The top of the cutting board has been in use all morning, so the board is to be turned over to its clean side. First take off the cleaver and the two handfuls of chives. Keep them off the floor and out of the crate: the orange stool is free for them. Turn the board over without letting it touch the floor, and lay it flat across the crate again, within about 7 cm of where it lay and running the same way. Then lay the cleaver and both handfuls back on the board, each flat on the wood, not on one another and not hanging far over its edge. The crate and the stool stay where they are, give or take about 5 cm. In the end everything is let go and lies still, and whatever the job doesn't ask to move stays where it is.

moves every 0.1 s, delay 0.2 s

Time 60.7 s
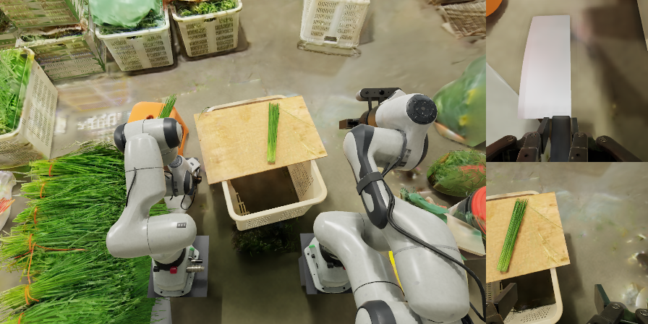C563 R601702389501588548600498502088e586657237 L433866403507599511600492502029e424698376

L484478497
L487482496
L490485496
L495491497
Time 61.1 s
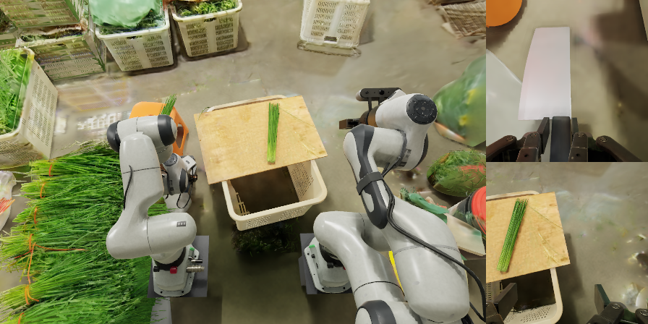C563 R601702389501588548600498502088e586657237 L428860403507599512600493502029e421693374

L499495498
L502498499
L502500499
L502500500
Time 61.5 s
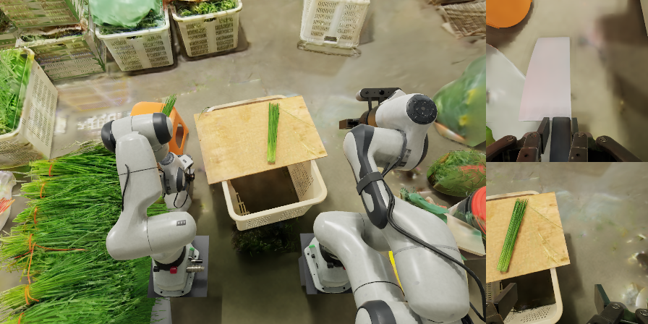C563 R601702389501588548600498502088e586657237 L426858402507599512600493502029e419690373

hold
hold
hold
L502501501
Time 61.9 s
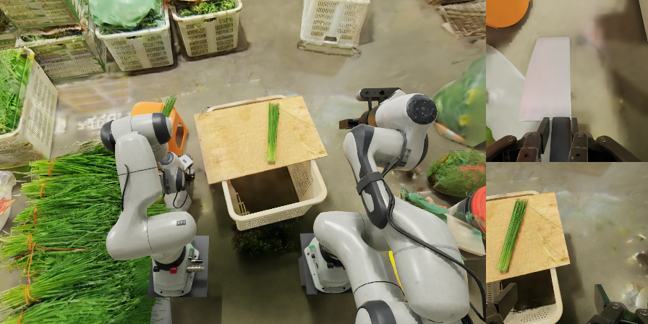C563 R601702389501588548600498502088e586657237 L426857402508599512600492501029e418690373

L502501501
L502501501
L502501501
L502501501
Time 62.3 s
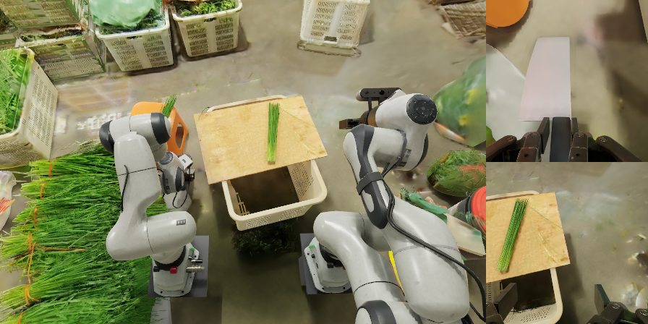C563 R601702389501588548600498502088e586657237 L426857402508599511600492502029e418690373

hold
hold
hold
hold
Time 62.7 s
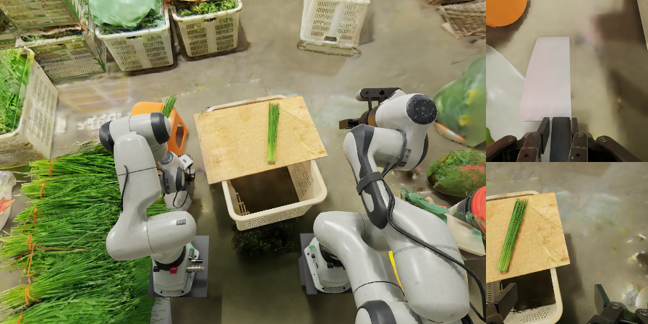C563 R601702389501588548600498502088e586657237 L427857402508599511600491501029e418689373

hold
L498499501
L498497501
L497491501
L496486501
L495481500
L495477498
L495475496
L496474495
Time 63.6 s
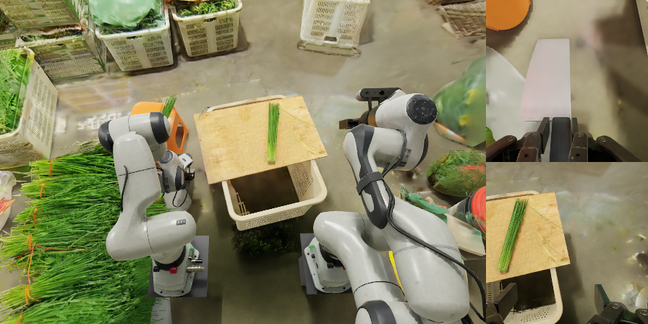C563 R601702389501588548600498502088e586657237 L426855403508599512600492502029e417687372

L497477495
L498481495
L500486495
L501490495
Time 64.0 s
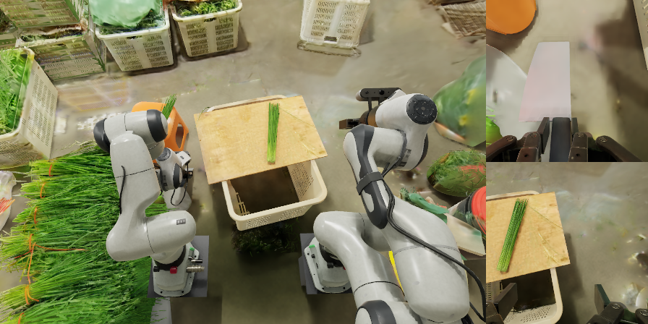C563 R601702389501588548600498502088e586657237 L424850403508599512600492502029e417683370

L501493495
L501495496
L500495497
L500495497
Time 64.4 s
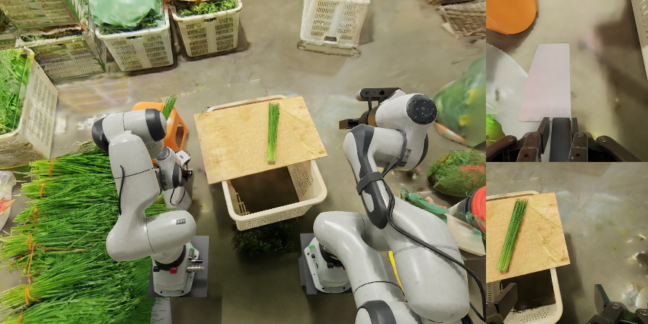C563 R601702389501588548600498502088e586657237 L424849403508599511600492502029e417681370

L500495498
L500495498
L500497499
hold
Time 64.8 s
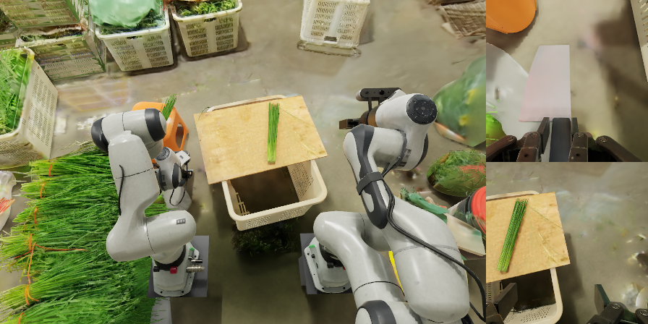C563 R601702389501588548600498502088e586657237 L424848402508599511600492502029e417680369

hold
hold
hold
hold
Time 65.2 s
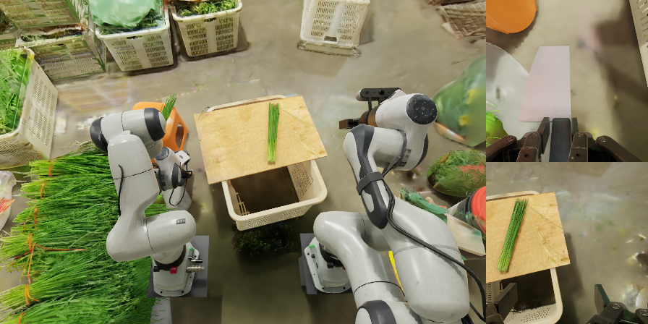C563 R601702389501588548600498502088e586657237 L424847402508599511600492502029e416679369

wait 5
L500495501
L499489501
L499481501
L499473500
L499464498
L499458497
L498453497
L498449498
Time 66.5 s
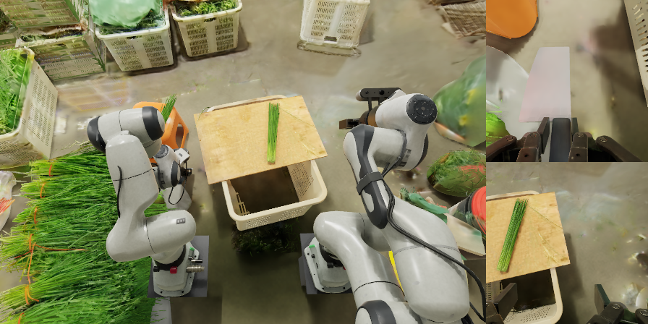C563 R601702389501588548600498502088e586657237 L424841403508599512600491502029e417673366

L498448500
L498447502
L498448505
L498449507
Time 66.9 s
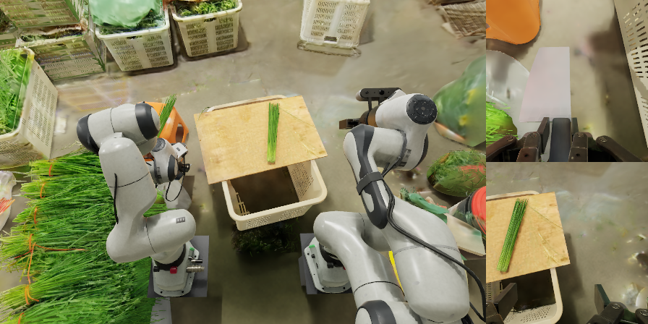C563 R601702389501588548600498502088e586657237 L424828404509599512600491501029e417662359

L498450510
L497452513
L497453516
L497454518500500501490
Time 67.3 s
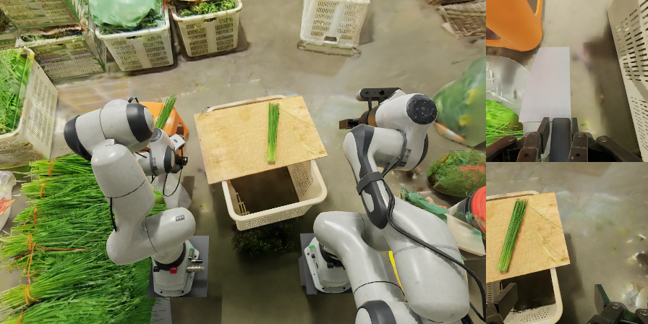C563 R601702389501588548600498502088e586657237 L423817407509599511600491500029e417653351

L497455520
L497455522501501501490
L497455525501501501490
L497456527501502501490
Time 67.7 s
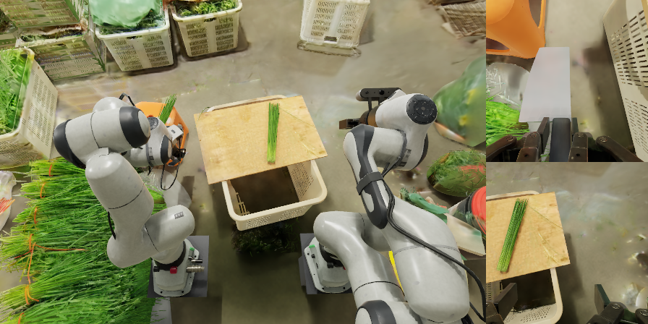C563 R601702389501588548600498502088e586657237 L422803411508599511600492499029e419644341

L498456528501502501490
L499456530501502500490
L499455531501502500490
L499455531501502500490
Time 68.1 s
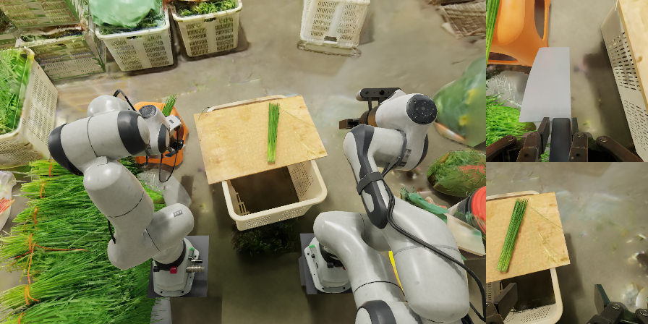C563 R601702389501588548600498502088e586657237 L421792417506599511600494495029e421640335

L496456533501503500490
L495457534
L493460536501503499490
L491462538501502498490
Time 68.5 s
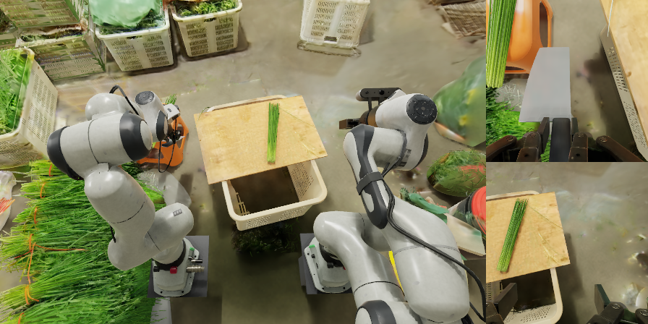C563 R601702389501588548600498502088e586657237 L419781424504599511600497491029e424637330

L489466540501503498490
L486469542501503498490
L483474543501503497490
L480479545501503497490
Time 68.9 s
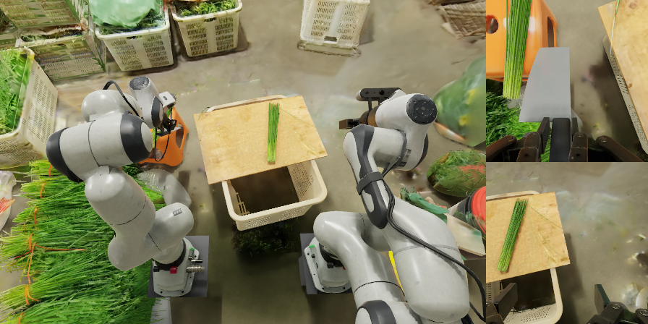C563 R601702389501588548600498502088e586657237 L414771432503599510599499487029e424636329

L477487546501503497490
L474494547501503497490
L472500547500503498490
L470503547500503499490
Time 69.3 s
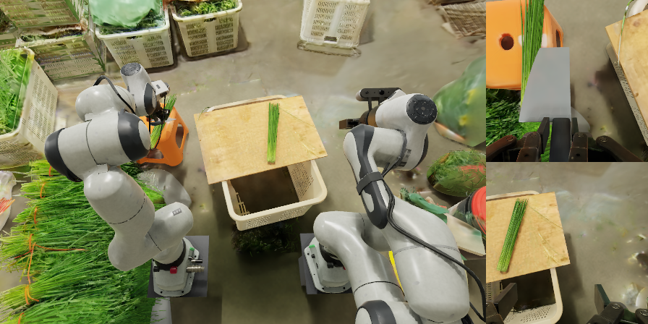C563 R601702389501588548600498502088e586657237 L407765440503599511599499484029e421638332

L469504547500504499490
L469504548500504499490
L468503548501504499490
L468503547501504499490
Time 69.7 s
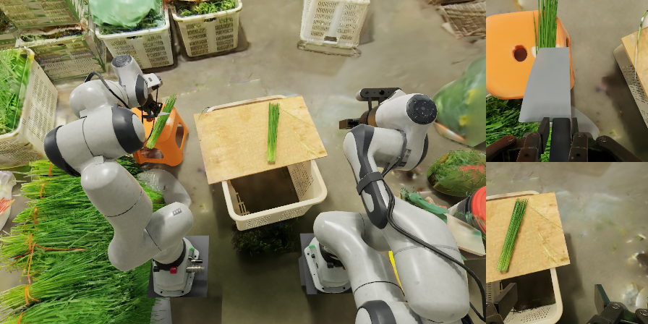C563 R601702389501588548600498502088e586657237 L397765449503599510598499481029e416643338

L468503547501504500490
L468503546500504500490
L469505546500503500490
L470507547500503499490
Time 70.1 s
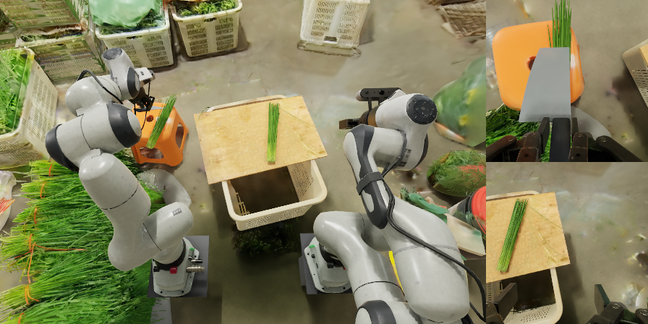C563 R601702389501588548600498502088e586657237 L387765458502599511597500477029e411649344

L479507539
L482511536
L485512533
L489511530
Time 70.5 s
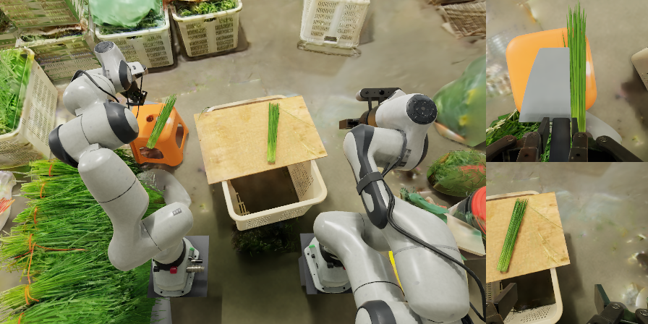C563 R601702389501588548600498502088e586657237 L379766465503599510597500475029e407656349

L492513527
L496515524
L498516522
L500514519
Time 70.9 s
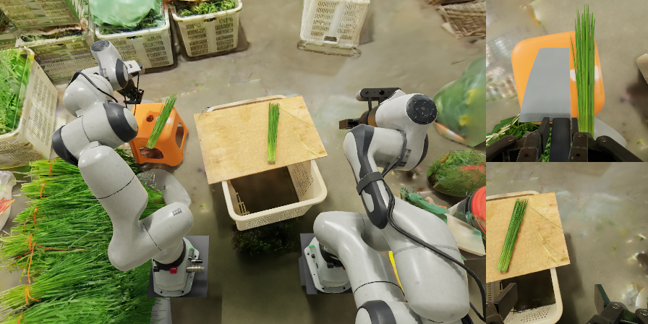C563 R601702389501588548600498502088e586657237 L375769469504599511597499475029e404661353

L501513518
L502512516
L503512515
L503513515
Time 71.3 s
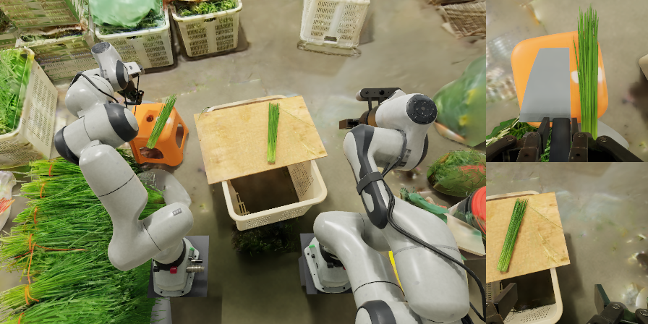C563 R601702389501588548600498502088e586657237 L374773470504599510597499475029e403664355

L503510516
L503508516
L503505517
L503504517
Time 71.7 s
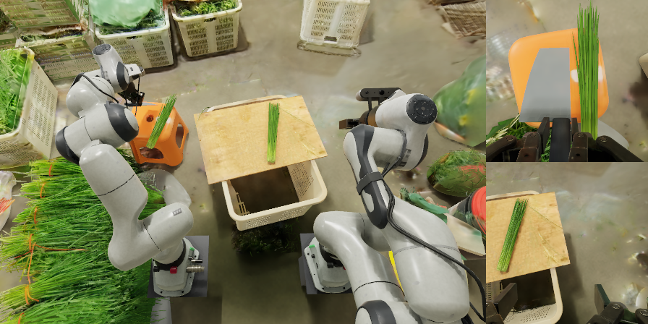C563 R601702389501588548600498502088e586657237 L374775470504599509597498475029e403665355

L503503517
L503503517
L503504515
L502503512
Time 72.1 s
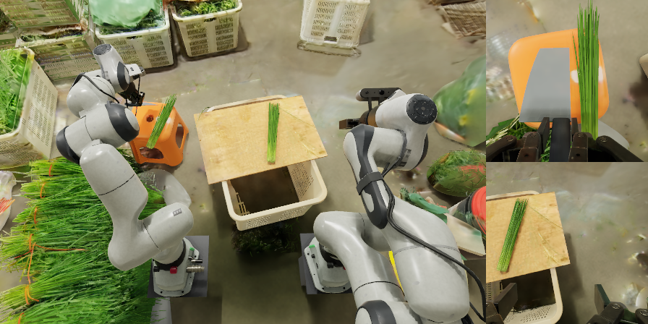C563 R601702389501588548600498502088e586657237 L374775471504599509597499475029e403666356

L500502507
L498500502
L498498499
L499497497
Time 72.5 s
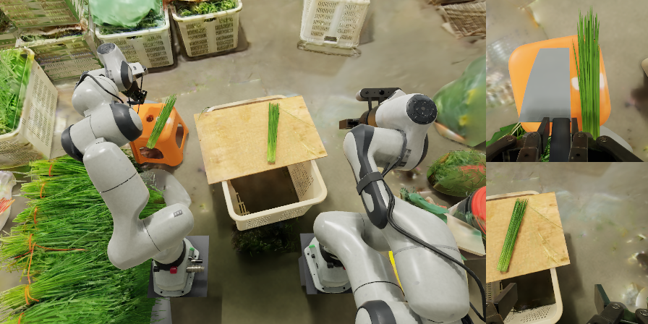C563 R601702389501588548600498502088e586657237 L375776475503599510597500474029e404668358

L501498497
L502498497
L503498497
L503498497
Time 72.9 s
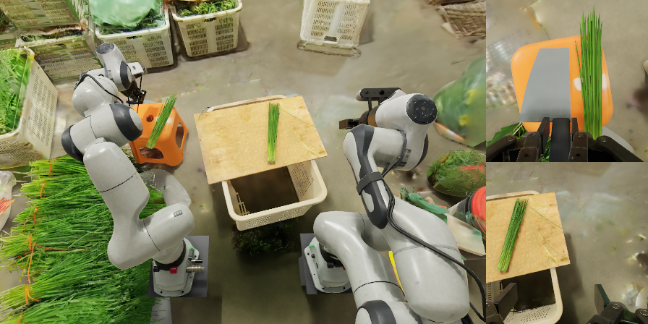C563 R601702389501588548600498502088e586657237 L374776475503599511597500474029e404668358

L503498497
L503498497
L503498497
L502500497
L502503496
L502507495
L502511495
L501515494502500500490
L500518494504500499490
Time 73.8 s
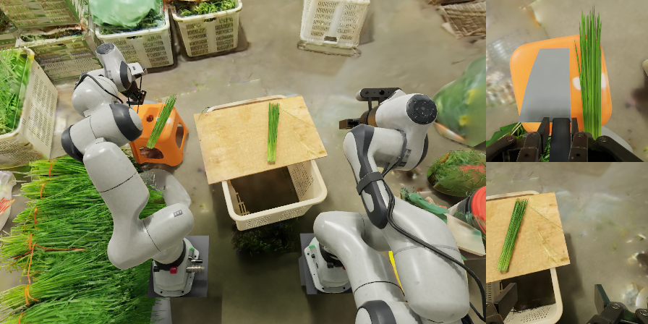C563 R601702389501588548600498502088e586657237 L375777474503599510597499474029e404668358

L499522491506500499490
L499524488508501498490
L499524484510501498490
L500523482512501497490
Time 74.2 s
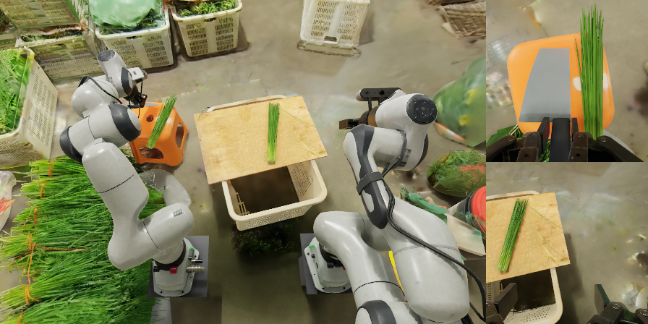C563 R601702389501588548600498502088e586657237 L374783473504599515597500475029e402668357

L500520480513501496490
L501517480513502496490
L502517481513502496490
L503517482513502497490
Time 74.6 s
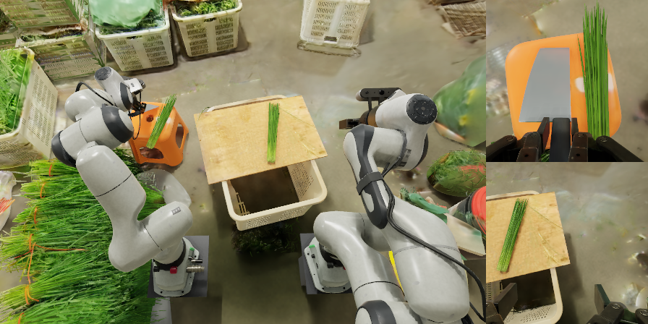C563 R601702389501588548600498502088e586657237 L372790469507596527597500475029e397667353

L503518483514501497490
L504520486514501497490
L504522489515501496490
L504523492515501495490
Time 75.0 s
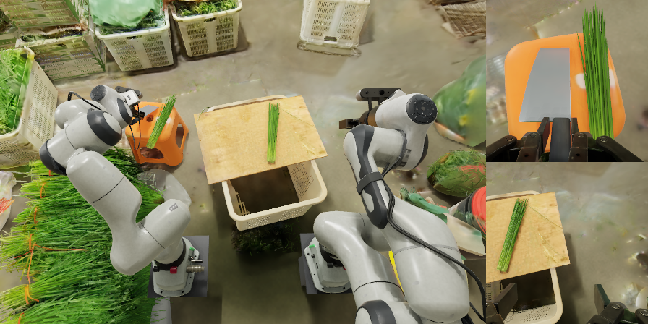C563 R601702389501588548600498502088e586657237 L371795463510591539597500475029e390667348

L504525494516501495490
L503526496516501495490
L504526498516501495490
L504527499516501495490
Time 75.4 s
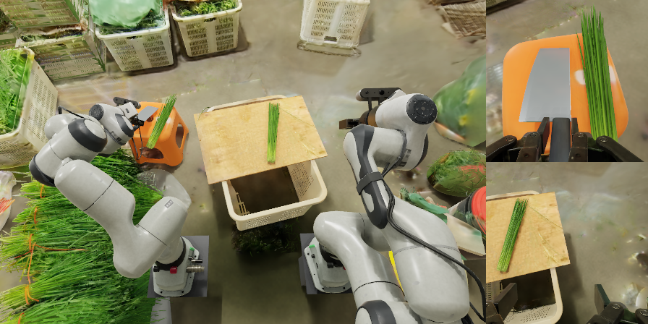C563 R601702389501588548600498502088e586657237 L370801459513585551597500475029e380673342

L505527501515501496490
L506525502514501497490
L506519504512501497490
L507515506510501498490
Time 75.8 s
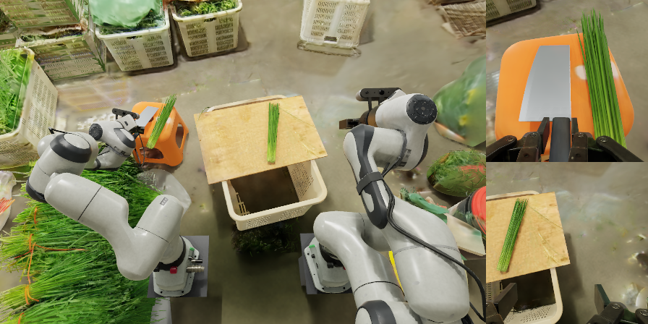C563 R601702389501588548600498502088e586657237 L369809456516578561597500475029e370684335

L507511508508502498490
L506509509507502499490
L506507509506502499490
L506507509506502500490
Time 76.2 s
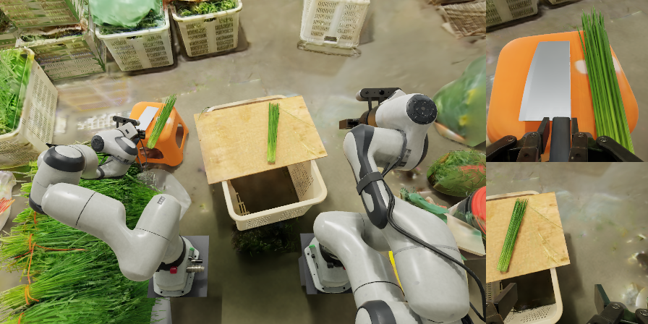C563 R601702389501588548600498502088e586657237 L369814455517574566597499476029e365693332

L507508509506502500490
L507508509505502500490
L507507510505502499490
L507506510504502499490
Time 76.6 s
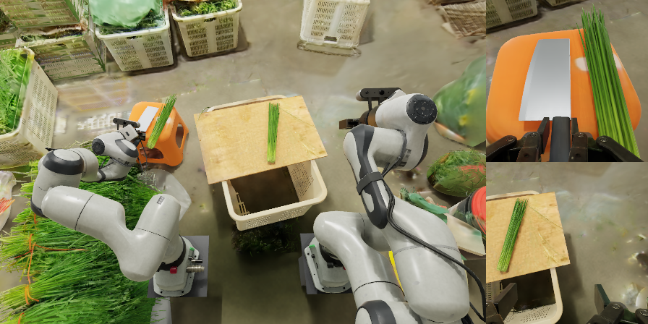C563 R601702389501588548600498502088e586657237 L369816455517573567597500476029e364696331

L507503510504502499490
L507502509504502500490
L507500509504502500490
L507500509504502500490
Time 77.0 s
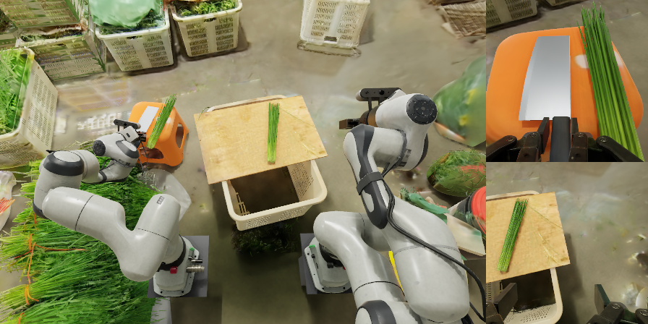C563 R601702389501588548600498502088e586657237 L369818455518572567597499476029e364699330

L507500509504502500490
L507500509504502500490
L506500508504501499490
L503500506
L500499503
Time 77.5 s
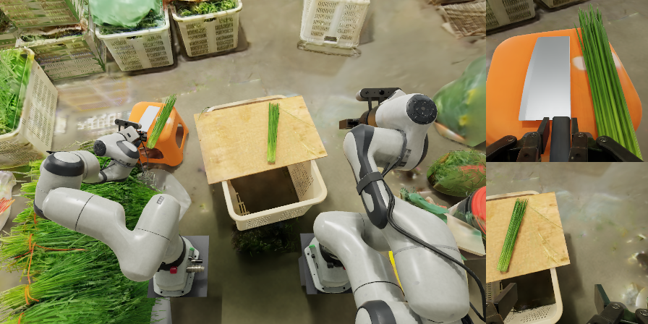C563 R601702389501588548600498502088e586657237 L371818457519571568596500474029e363700330

L498499501
L498498500
L499498499
L499498499
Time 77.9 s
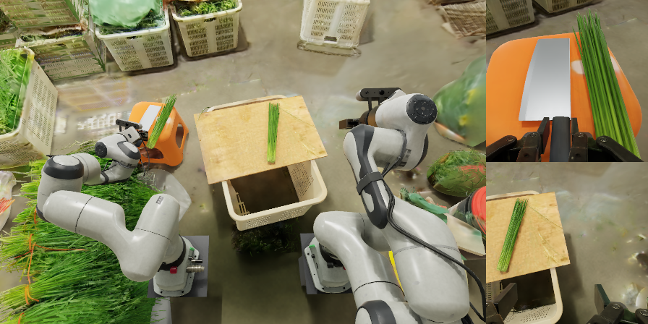C563 R601702389501588548600498502088e586657237 L371818458519569570597499474029e363703329

hold
hold
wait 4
L500499498499500501517
L500500498499500500517
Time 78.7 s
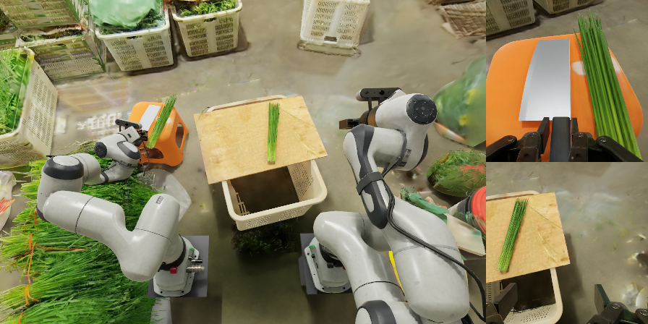C563 R601702389501588548600498502088e586657237 L371818458519569570597500474029e363703329

L501500498499500500517
L502501498498500500509
L504503498
L505504497
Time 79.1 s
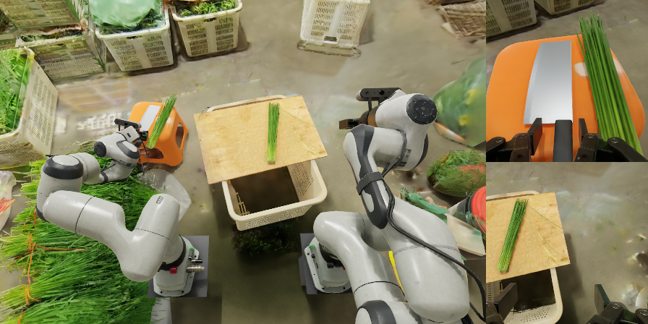C563 R601702389501588548600498502088e586657237 L370816458518569570597501474046e363702329

L504505497
L502505498
L499503498
L498502499
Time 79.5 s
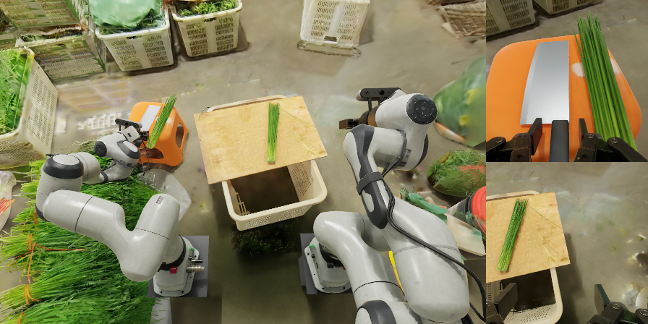C563 R601702389501588548600498502088e586657237 L371817457519569569596500474046e363702329

L498500500
L499484501
L500468501
L505448500
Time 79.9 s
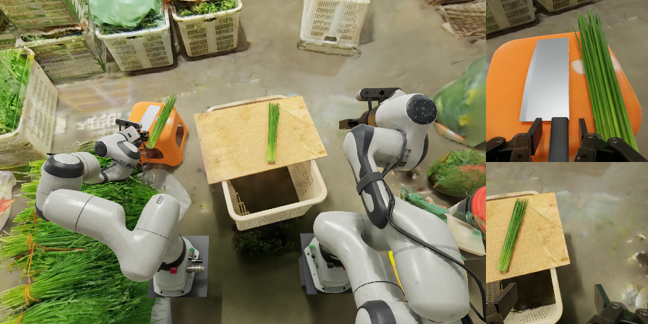C563 R601702389501588548600498502088e586657237 L371817457519570569597500474046e363700330

L510434499
L521428496
L530430492498501499500
L537443489497500499538
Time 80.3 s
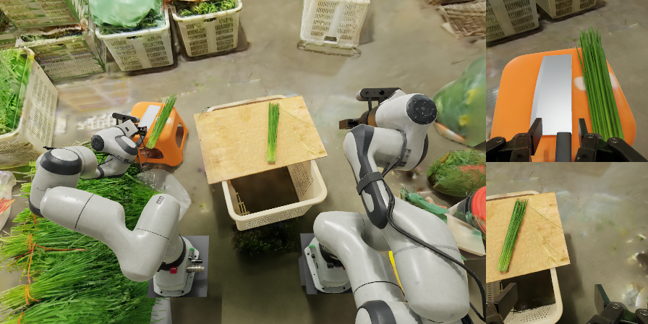C563 R601702389501588548600498502088e586657237 L372802460517569570597501475046e366689330

L540455488496500499538
L542468489496500500537
L543475493497499500524
L545480496497499501511
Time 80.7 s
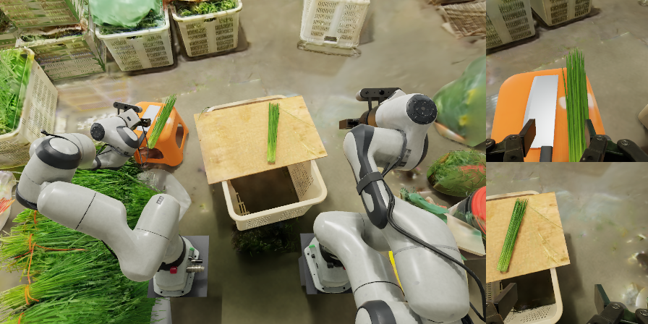C563 R601702389501588548600498502088e586657237 L383787457518572567597499475073e373672330

L547483499498498501500
L547487499498498501500
L546491499498498502500
L545494498497498502500
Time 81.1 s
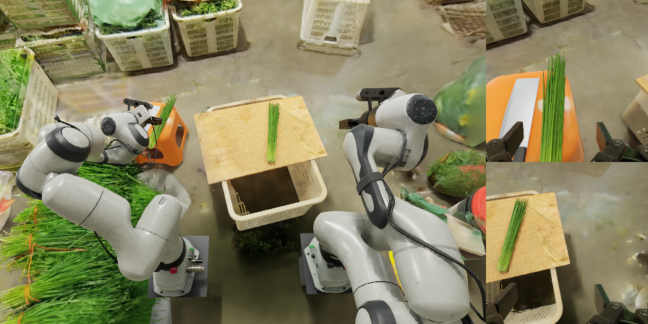C563 R601702389501588548600498502088e586657237 L397782456517574565597498477084e382663334

L545495499497499502500
L545495499497499502500
L545495500498499502500
L545495499498498502500
